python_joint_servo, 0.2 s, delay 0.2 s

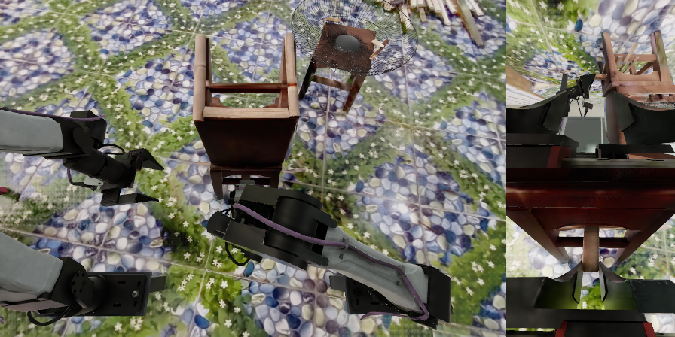R joints 69 158 62 46 60 45, 267 11 173, 93 -1 -38, -1 -100 2, 29. L joints 7 108 44 -29 20 -82, 255 251 316, -1 -34 -94, 100 0 -1, 86. Camera 45 -2 899, 40 -2 -92, 0 -100 2
right.servo_j([1.211, 2.763, 1.087, 0.802, 1.052, 0.789])
right.gripper.move(0.029)
left.servo_j([0.128, 1.887, 0.765, -0.505, 0.342, -1.438])
left.gripper.move(0.086)

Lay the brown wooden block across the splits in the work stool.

right.servo_j([1.166, 2.774, 1.101, 0.889, 0.984, 0.707])
right.gripper.move(0.000)
left.gripper.move(0.087)
